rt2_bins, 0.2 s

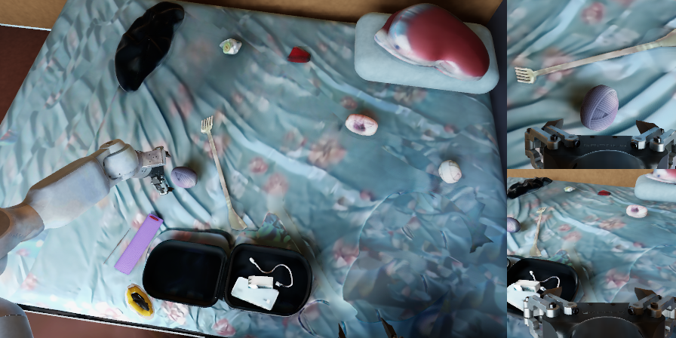R 292 -316 246, 77 24 -59, 28 -96 -3, 103. L 669 263 130, 37 -21 -90, -91 -27 -31, 103. Camera 141 -80 1251, 46 7 -89, 15 -99 0

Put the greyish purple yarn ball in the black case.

0 128 128 128 128 128 128 0 134 125 108 128 128 128 0
